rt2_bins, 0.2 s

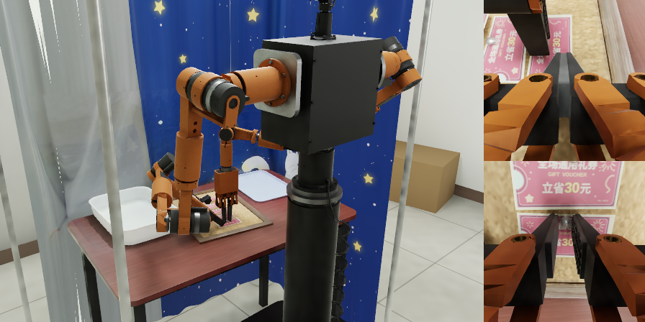R 391 25 22, 0 0 -100, -18 -98 0, 12. L 373 68 25, -14 -71 -69, -98 20 0, 0. Camera -815 964 804, 72 -60 -34, -64 -77 0

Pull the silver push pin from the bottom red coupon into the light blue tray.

0 128 128 129 129 128 128 241 128 128 128 128 128 128 255
